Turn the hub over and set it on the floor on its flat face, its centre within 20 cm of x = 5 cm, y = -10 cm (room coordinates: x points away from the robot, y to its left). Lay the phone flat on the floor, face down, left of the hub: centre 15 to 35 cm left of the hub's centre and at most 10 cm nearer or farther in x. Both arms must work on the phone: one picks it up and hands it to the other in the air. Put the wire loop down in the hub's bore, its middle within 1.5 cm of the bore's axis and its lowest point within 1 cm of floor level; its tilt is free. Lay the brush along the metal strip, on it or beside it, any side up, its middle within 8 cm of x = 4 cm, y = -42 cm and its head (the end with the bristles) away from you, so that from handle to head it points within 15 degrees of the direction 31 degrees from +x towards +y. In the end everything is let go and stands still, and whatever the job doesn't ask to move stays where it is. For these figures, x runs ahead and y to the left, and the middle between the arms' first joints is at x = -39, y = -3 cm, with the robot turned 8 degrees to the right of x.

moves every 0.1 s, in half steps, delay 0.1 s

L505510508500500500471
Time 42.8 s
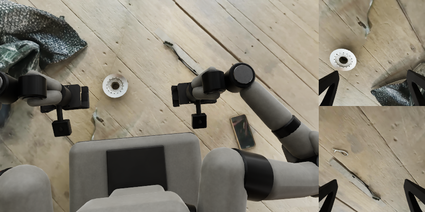C578 R542683289504600503400505491089e602622232 L445677283499600501401499489089e392620217

L509518517502500500471
L517544536502496500483e522540530
L524560550e533550543
L533572565502494500500
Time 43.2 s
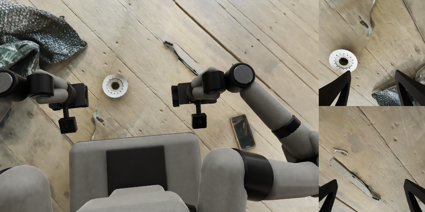C578 R542683289504600503400505491089e602622232 L447684286499600499401499487059e395626220

L540572574504494498500
L542578572502494500500e559556557
L547580566500496498500e559540559
L540570572504496498500
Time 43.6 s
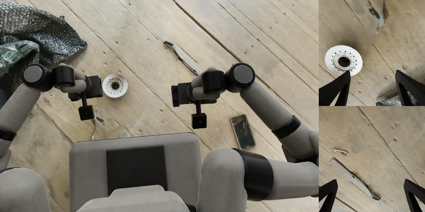C578 R542683289504600503400505491089e602622232 L454702298499600498402499483059e406639230

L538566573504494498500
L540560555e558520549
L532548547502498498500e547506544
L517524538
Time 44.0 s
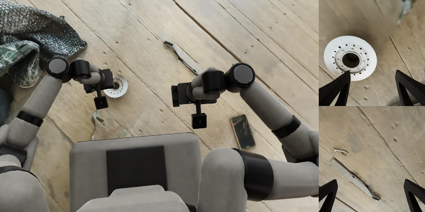C578 R542683289504600503400505491089e602622232 L461717309501600498402500479059e417646239

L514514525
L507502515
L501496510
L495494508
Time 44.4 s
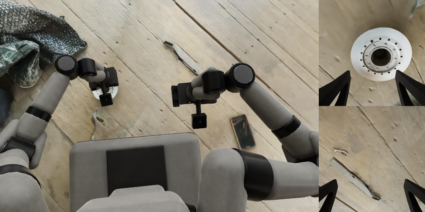C578 R542683289504600503400505491089e602622232 L463720312501600499402500478059e422646242

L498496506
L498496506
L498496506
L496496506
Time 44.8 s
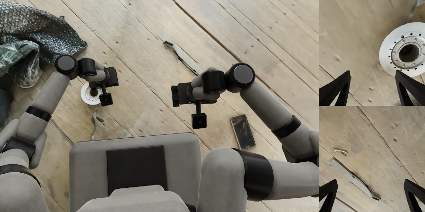C578 R542683289504600503400505491089e602622232 L463720312501600499402500478059e422646242

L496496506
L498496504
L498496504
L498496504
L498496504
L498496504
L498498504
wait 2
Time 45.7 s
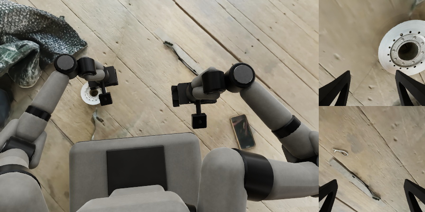C578 R542683289504600503400505491089e602622232 L463720313500600500402500479059e422646243

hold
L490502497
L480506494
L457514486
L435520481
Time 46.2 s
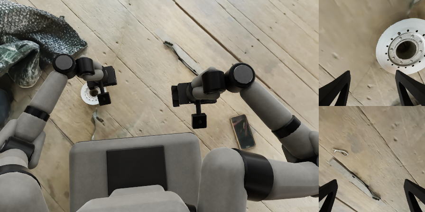C578 R542683289504600503400505491089e602622232 L461720313501600500402501479059e420646242

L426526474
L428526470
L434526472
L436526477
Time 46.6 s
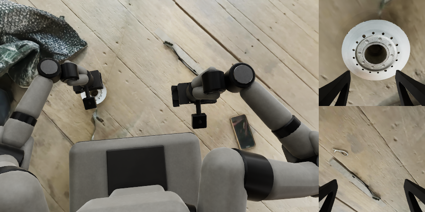C578 R542683289504600503400505491089e602622232 L447724309500600501402500479059e416645238

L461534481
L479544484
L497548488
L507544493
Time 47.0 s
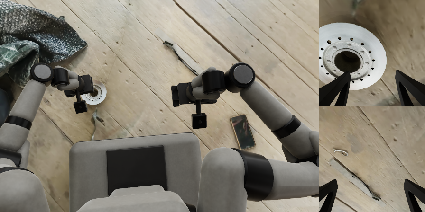C578 R542683289504600503400505491089e602622232 L438730307499600501402499479059e415646236

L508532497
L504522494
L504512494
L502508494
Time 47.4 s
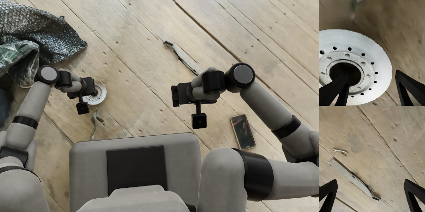C578 R542683289504600503400505491089e602622232 L439735307500600501402500479059e417648237

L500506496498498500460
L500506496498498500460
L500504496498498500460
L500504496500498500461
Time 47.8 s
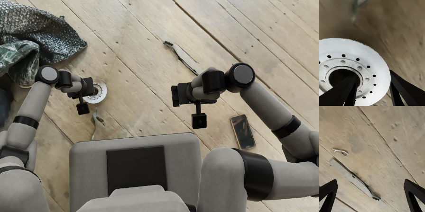C578 R542683289504600503400505491089e602622232 L440735307500600500402500479040e418648237

L498504496500498500461
L498504498500498500461
L500504496
L500504498
L500504498
L500504498
L500504496
L500504496
L500504498
L500504496
L500504498
L498504496
L500504498
L500504498
L500504498
R496496502498502506489 L500490498
R492494503497502510489 L500478498
R481488506492506519495 L506446499500498494490
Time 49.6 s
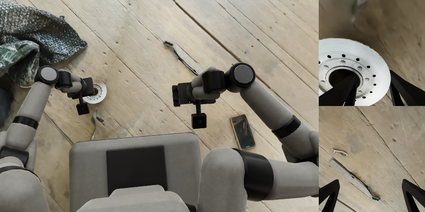C578 R542683289503600502400503492081e602622232 L439735306500600499402500479040e417647237

R475482508490508529500e503468510 L516416501501498488490
R469474513489510535500e503468512 L530398504500496476490
R472466518489510535500 L534396503499492466490
R466466517487510539500 L540410499499492460490
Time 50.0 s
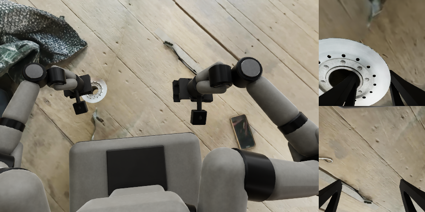C578 R537680290482598494402482498078e602619233 L444720304513599497404512476040e411643234

R460466517489510541500 L542424497499492458490
R460466517489510541500 L547430496498490456490
R462466517489510541500 L553430492496492453490
R462466517487512541500 L553432492496492453490
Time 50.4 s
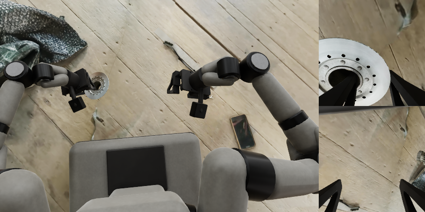C578 R530675292455588486411456509078e601622234 L452706303541591496413538468040e406638231

R460464517486512543500 L553432492496492453490
R461466515486510543500 L553432490498492452490
R461468515487510541500 L555430491498492452490
R461466513487510541500 L553430488496492452490
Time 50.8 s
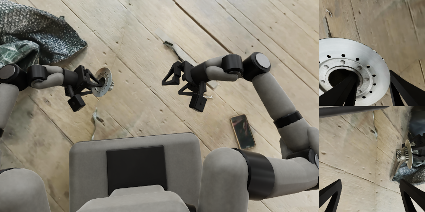C578 R522669295431571483428434521078e599627235 L461694302567574497431561462040e404637229

R461464513488510543500 L553430488496492452490
R463468513486510543500 L555428489496492452490
R461472509484510543500 L555426489496492452490
R461476507482510543500 L553426490496492452490
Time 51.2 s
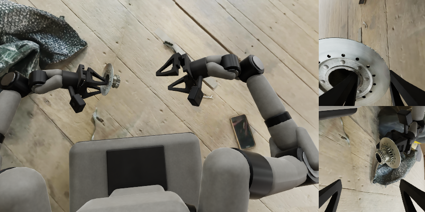C578 R515662298413547484450419532078e595633236 L470682299587550500455578455040e403639226

R461474507482512543500 L551428490496492452490
R465478507483512541500 L551430492496490452490
R467480507485510541500 L551428492496490452490e518540475
R473486506487508533500 L541436493497494460490
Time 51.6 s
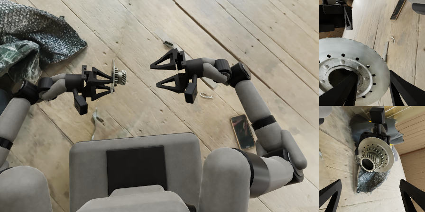C578 R508656300403520487476413542078e591641235 L479670298597522505483585451040e405643222

R478488502490506525500 L533448495499496468490
R486490501493504517500 L522460498500496476490
R490494503493504515500 L520464498500496480490
R494500501493502509500 L510474499499498488490
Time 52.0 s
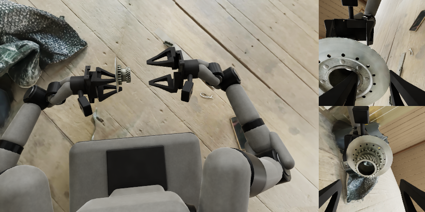C578 R504653301401505490491412547078e587646234 L485664297600505508499586449040e407647220

R496504498496502506500 L506478500501500492490
R500504498 L504482502502500494490
R500504498 L504484500
L502484500
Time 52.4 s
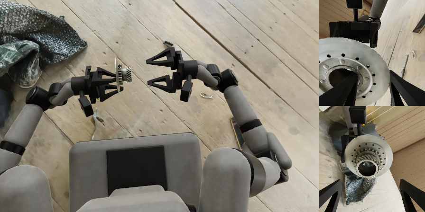C578 R504653301400502490494413549078e586647234 L485663297600503509502586449040e408648219

R498502498 L502484500
L502484500
L502484500
L502484500
L502484500
L502486500
L502490500
L500494500
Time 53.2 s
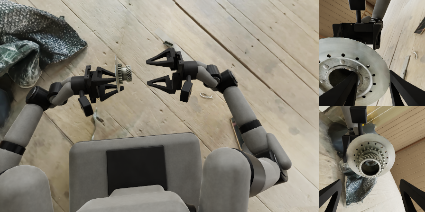C578 R504654301400501491495413550078e586648234 L486662297600502509503586449040e408648219

L500494500
L502494500
L502494500
L500494500
L500496500
L500496500
L500496500
L502496500
L502496500
R488502501 L500496500
R474502502
R454502502
R438502499
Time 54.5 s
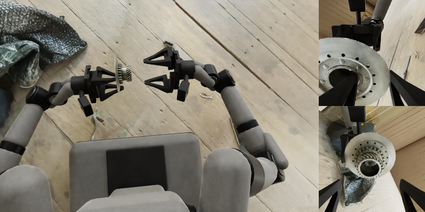C578 R501653302400501491495413549078e584650234 L486661297600501509503586449040e408648219

R438500497
R450498496
R468500497
R478502498
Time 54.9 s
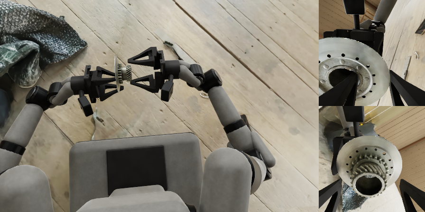C578 R490653302400500491495413549078e579654235 L486661297600501509503586450040e408648219

R488504499
R494502500
R498502500500500498460
R498502498500500498460
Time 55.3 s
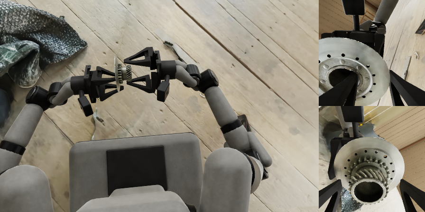C578 R488653302400500491495413549071e578655235 L486661297600501509504586450040e408648219

R500502498500498498460
R502502500498500500460 L502504498
R500502500500500500460 L502504500
R500500500500498500460
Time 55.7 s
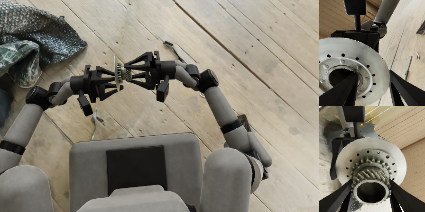C578 R488653301400501491495413549047e578655235 L485660297600500509504586450040e408648219

hold
hold
hold
hold
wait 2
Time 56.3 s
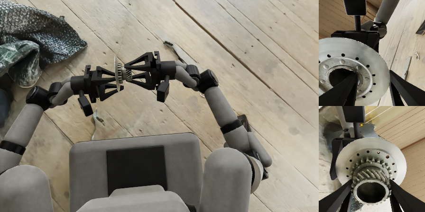C578 R488654301400500491495413550047e578655235 L486661297600500509504586449040e408648219

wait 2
R498494504 L500504498
R498486506 L500506496
R498488506 L500506496500500500519
R500492506 L500506494500500500519
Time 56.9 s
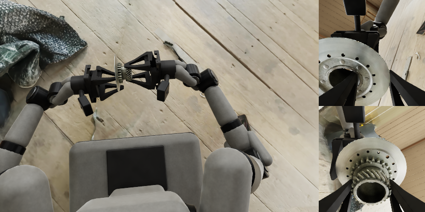C578 R488654301400501490494414550047e578655235 L486661297600500509505586450040e408648219

R500492504 L500506494500500500517
R503486506 L498508498
R501486506 L498506498
R501486506 L498506498
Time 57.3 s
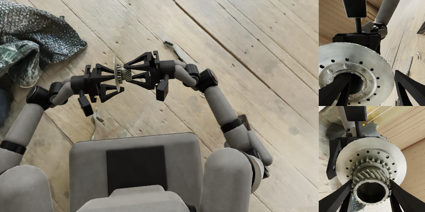C578 R488655301401502490493414551047e578654235 L486660297600500509505587451057e408649219

R501486506 L498506498
R515486507 L486506497
R527486508 L474506496
R548490508502502500490 L454508494
R561492511504504496490 L438510495
R551516510504506480490 L443500481496498504533
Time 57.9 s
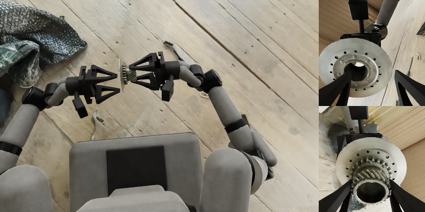C578 R493656301401503490492415552047e581652235 L481659295600498508505587451057e406647218

R532540507501508466490 L459488466496498504533
R512554499497510460490 L477484468498500502520
R506558497497510460490 L488500473
R503566492496510457490 L493506487
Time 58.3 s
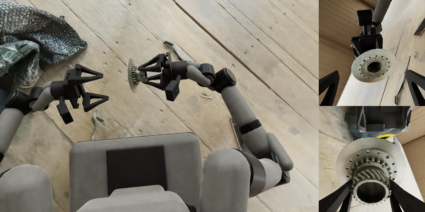C578 R499665303404528495474420553047e587647233 L474656291600499508504587452089e400641215

R502562494497510458490 L496506496
R500558496497508458490 L496508500
R499560494497508460490 L496508500
R497560494497508460490 L496508500
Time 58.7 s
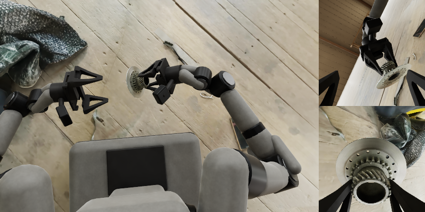C578 R500679302418557499453434559047e590645231 L474656289600499507504587452089e400640214

R498554498499508460490 L496508500
R498556500497508458490 L496508500
R496548504499508458490 L498506502
R493538511503506460490 L498504502
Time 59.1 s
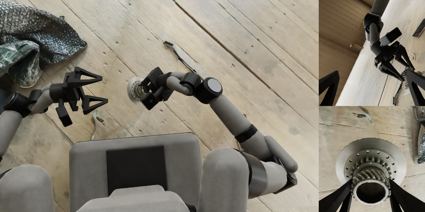C578 R501695299441581499439455565047e589646231 L474656289600500508504587451089e400640214

R493538515505506460490
R495542516503508460490
R497546516501510458490
R497548518501510458490
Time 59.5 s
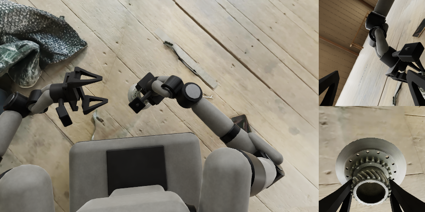C578 R501708298468595499431478569047e582650234 L474656289600500508504587451089e400640214

R494548520503508460490
R494560522505508466490e449512538
R494572522504506470490e447510536
R496564524505504484490
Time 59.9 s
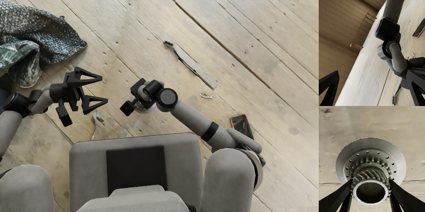C578 R502723296497600496431500572047e573654239 L474656289600500508504587451089e400640213

R494550526506504499490
R492530525508502505490
R493524517506500502490
R493516511
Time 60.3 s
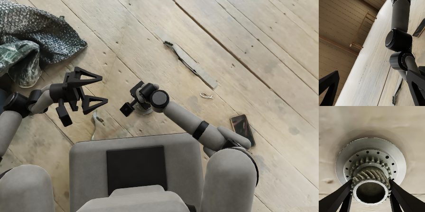C578 R502734298502600497432504573047e567656242 L473656289600500508504587451089e400640213

R493514509e494500505
R493508507e496498506
R493500507
R495498508
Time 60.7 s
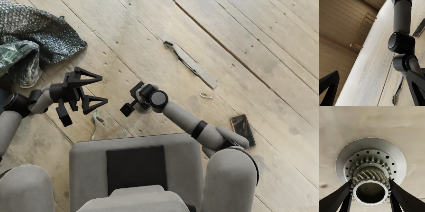C578 R502737299502600499432502573047e566656242 L473656289600500508504587450089e400640213

R495498508
R495498508
R498498506
R500496506
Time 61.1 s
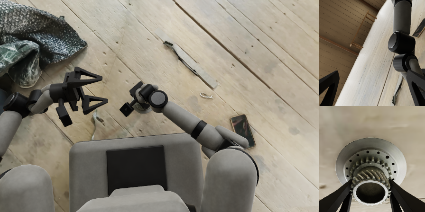C578 R501737299501600499432502573047e566656242 L473656289600500508504587450089e400640213

R500496506
R500498506
R500498506
R500498506
R500498504
R500498504
R500498504
R500498504
R500498504
R500498504
hold
R500498502500500500528
R500498502500500500528
R500498500500500500526
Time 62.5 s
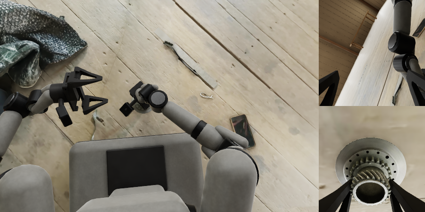C578 R501737300501600499432501573058e566656242 L473656289600500508504587450089e400640213

R502500498500500500506
R504500498
R506502497
R504502496
